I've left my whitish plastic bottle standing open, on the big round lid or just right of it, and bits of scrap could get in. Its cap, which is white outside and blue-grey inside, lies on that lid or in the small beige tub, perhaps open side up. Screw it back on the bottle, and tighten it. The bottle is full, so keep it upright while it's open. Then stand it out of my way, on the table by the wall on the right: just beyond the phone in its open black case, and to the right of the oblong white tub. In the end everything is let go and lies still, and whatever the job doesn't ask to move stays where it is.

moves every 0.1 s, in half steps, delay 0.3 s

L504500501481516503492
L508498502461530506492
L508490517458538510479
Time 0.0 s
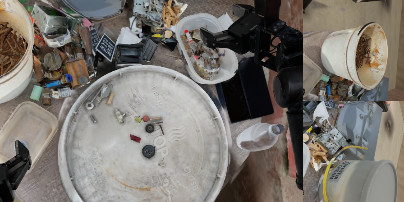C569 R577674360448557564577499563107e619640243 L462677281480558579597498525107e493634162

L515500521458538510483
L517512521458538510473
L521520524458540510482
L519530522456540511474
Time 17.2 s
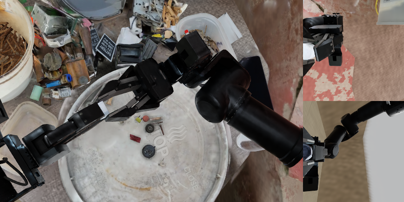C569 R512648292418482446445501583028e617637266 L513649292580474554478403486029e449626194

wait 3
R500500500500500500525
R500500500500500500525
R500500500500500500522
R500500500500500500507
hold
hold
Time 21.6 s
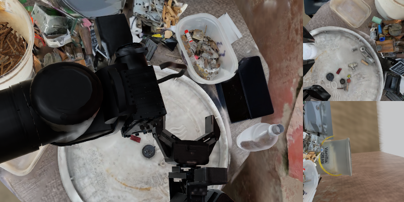C569 R571676303516501599598512483106e616632207 L519655288500600500597500524029e445595245

R633542413467550501500e529468468
R580522440479530501500e520478480
R532506473492512500500e508490492
R508500494
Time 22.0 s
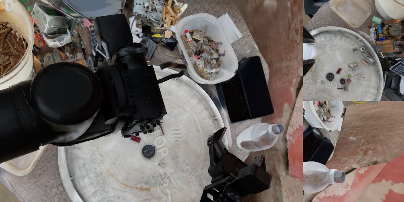C569 R607689287559529575578503438106e622626201 L519655288500600500597500524029e445595245

hold
hold
hold
R516510519
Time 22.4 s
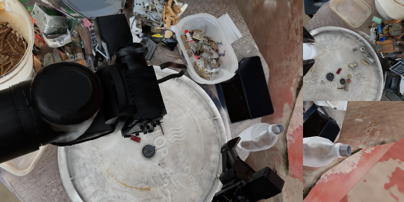C569 R611690283563531571575501434106e625624199 L519655288500600500597500524029e445595245

R528516534
R526512536
R520510528e524512535
R518510525e526512536
R513506528
R509506521
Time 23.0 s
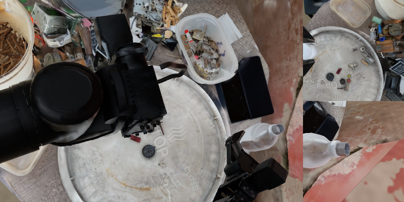C569 R617693288564532570574501433106e627626203 L519655288500600500597500524029e445595245

R509506515
R509504513501500498483
R509504513501500498483
R509504513500500500487
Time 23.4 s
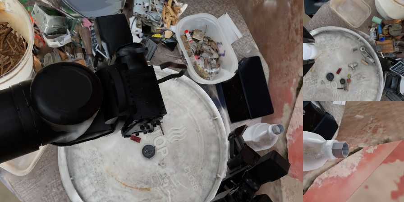C569 R619694292563532571575501433106e629627207 L519655288500600500597500524029e445595245

R509504513
R506502510
R502502507500500500460
R499502504500500500460e506502510
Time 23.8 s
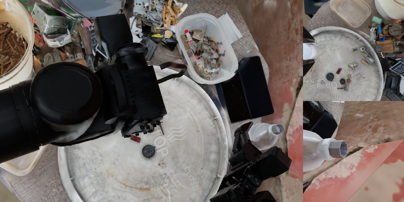C569 R621695294563531571574501433089e630628208 L519655288500600500597500524029e445595245

R499500502500498500460e506502508
R498500501500498500460
R498500501500500500460
R498500499502500501460
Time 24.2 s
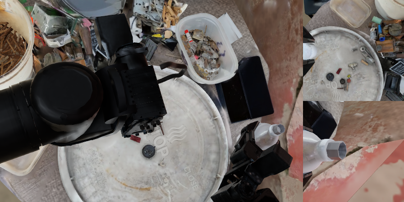C569 R622695295563531571574500433063e631628209 L519655288500600500597500524029e445595245

hold
hold
hold
hold
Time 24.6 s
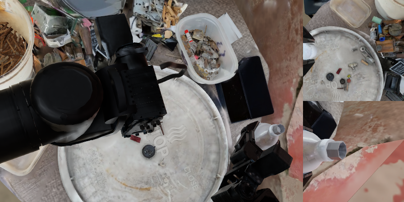C569 R622695295563531571574501433063e631628209 L519655288500600500597500524029e445595245

R491486504
R482470504
R475448508
R473440507
R441438511
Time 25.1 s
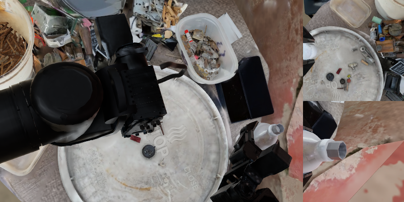C569 R619693295563532571575500433063e631627209 L519655288500600500597500524029e445595245

R414444512
R393456515e432524490
R388466516e419530495
R383480512501490504490
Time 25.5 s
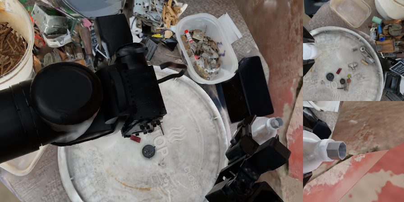C569 R609683297563531571575499434063e629628208 L519655288500600500597500524029e445595245

R382484514501478502490
R383492511502472501490
R382496508502472501490
R383500506502472501490
